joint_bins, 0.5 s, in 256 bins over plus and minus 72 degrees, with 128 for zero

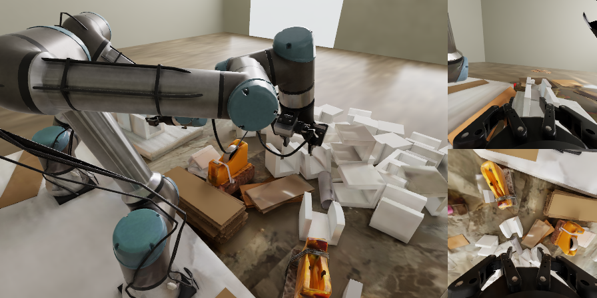R joints 44 -112 116 -109 -72 -54, 429 -436 380, 39 4 -92, -18 98 -3, 62. L joints 52 -64 104 -58 -50 8, 441 344 205, -18 96 -23, 98 20 7, 64. Camera -148 -710 754, 61 59 -54, 70 -72 0

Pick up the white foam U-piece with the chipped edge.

127 164 119 112 126 108 182 127 109 114 110 97 146 183
